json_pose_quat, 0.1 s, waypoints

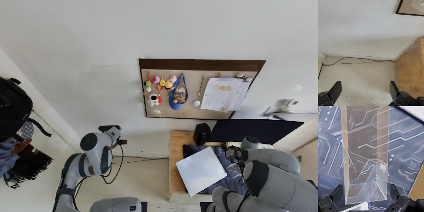R 282 -527 85, -17 -8 -98, -92 -34 19, 90. L 346 363 388, 47 -1 -88, 2 -100 2, 89. Camera -63 75 1153, 70 1 -71, 0 -100 -2
{"right": {"position": [0.282, -0.527, 0.085], "rotation": [0.081, 0.817, -0.569, -0.048], "gripper": 0.090}, "left": {"position": [0.346, 0.363, 0.388], "rotation": [0.006, 0.971, 0.013, 0.240], "gripper": 0.089}}

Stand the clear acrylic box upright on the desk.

{"right": {"position": [0.283, -0.529, 0.076], "rotation": [0.077, 0.816, -0.570, -0.054]}}
